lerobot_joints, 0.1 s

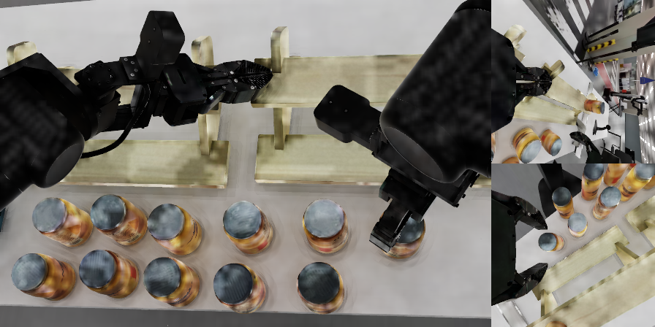R joints -63 -52 80 -105 -63 77 3, 371 -262 111, 1 2 -100, 81 -59 0, 85. L joints -45 20 -58 -70 27 21 -26, 561 -64 151, 37 -75 -55, -90 -45 -1, 0. Camera 158 -192 853, 35 19 -92, 4 -98 -19
{"right_j1.pos": -63.3, "right_j2.pos": -52.2, "right_j3.pos": 80.4, "right_j4.pos": -104.6, "right_j5.pos": -63.0, "right_j6.pos": 77.3, "right_j7.pos": 2.8, "right_grip.pos": 88, "left_j1.pos": -44.5, "left_j2.pos": 20.0, "left_j3.pos": -57.8, "left_j4.pos": -69.8, "left_j5.pos": 27.5, "left_j6.pos": 21.0, "left_j7.pos": -25.5, "left_grip.pos": 0}

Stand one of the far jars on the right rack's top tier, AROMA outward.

{"right_j1.pos": -66.7, "right_j2.pos": -52.0, "right_j3.pos": 86.2, "right_j4.pos": -105.0, "right_j5.pos": -64.5, "right_j6.pos": 75.0, "right_j7.pos": 2.1, "right_grip.pos": 88, "left_j1.pos": -44.2, "left_j2.pos": 20.1, "left_j3.pos": -58.3, "left_j4.pos": -69.5, "left_j5.pos": 27.3, "left_j6.pos": 21.5, "left_j7.pos": -25.5, "left_grip.pos": 0}
